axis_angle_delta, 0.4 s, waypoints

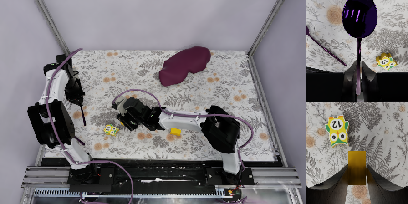R 231 158 97, 35 66 -67, 87 -49 -2, 26. L 313 380 137, 15 6 -99, 35 -94 0, 5. Camera -175 25 969, 51 1 -86, 0 -100 -1

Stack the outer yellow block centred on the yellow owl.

right position: -0.4 8.4 -1.8; rotation: 0.07 -0.19 0.98 6.5; gripper: 0.0
left position: 0.0 0.0 0.0; rotation: -0.34 0.94 0.10 0.1; gripper: 0.0
